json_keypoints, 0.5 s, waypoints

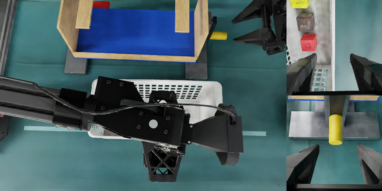R 217 -223 115, 4 76 -64, 100 -4 2, 47. L -62 -23 164, 6 1 -100, -100 0 -6, 42. Camera -130 2 690, 29 2 -96, 2 -100 -1
{"right": {"points": [212.2, -314.8, 191.9, 183.7, -221.7, 114.0, 250.8, -224.3, 115.4]}, "left": {"points": [-68.3, -23.8, 284.2, -92.5, -22.6, 162.6, -30.7, -22.8, 166.1]}}

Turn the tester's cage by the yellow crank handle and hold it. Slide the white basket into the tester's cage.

{"right": {"points": [214.8, -313.8, 187.1, 184.4, -220.5, 110.1, 252.4, -223.6, 109.5]}, "left": {"points": [-68.3, -24.0, 283.9, -93.0, -22.5, 162.3, -30.2, -22.7, 165.8]}}
